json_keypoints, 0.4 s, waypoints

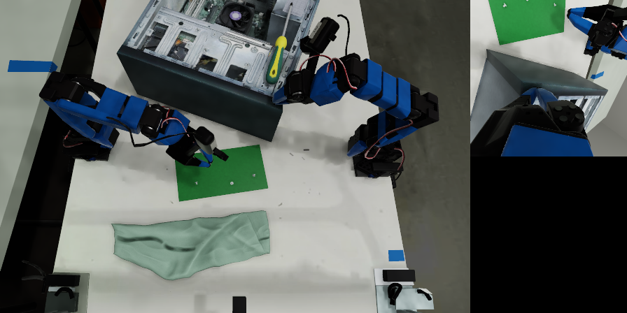R 35 -65 183, 8 65 -76, -15 76 63, 0. L -57 44 100, -12 -57 -81, -81 53 -26, 4. Camera -266 5 678, 34 -2 -94, 5 -100 4
{"right": {"points": [25.1, -143.0, 274.0, 36.4, -73.1, 176.6, 33.4, -57.8, 189.3]}, "left": {"points": [-42.8, 112.9, 197.4, -66.5, 50.5, 97.0, -47.3, 38.0, 103.1]}}

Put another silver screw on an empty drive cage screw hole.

{"right": {"points": [27.4, -143.5, 266.3, 38.6, -73.7, 168.9, 35.6, -58.4, 181.5]}, "left": {"points": [44.7, 169.5, 278.1, 57.5, 102.7, 178.8, 72.8, 94.2, 188.5]}}
